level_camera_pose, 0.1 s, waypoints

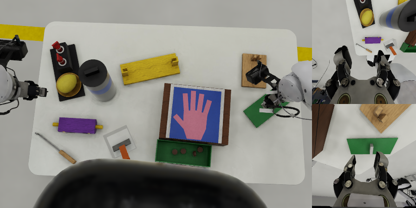R 395 1007 220, 1 100 -1, 81 0 59, 57. L -351 802 203, 1 98 18, 100 0 -7, 77. Camera 1092, 0 98 20, 100 0 0
R599752305501600499581500559057 L412700301501598518600500493077

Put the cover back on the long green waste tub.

R605754307501600500581500559057 L412700301501598517600500492078
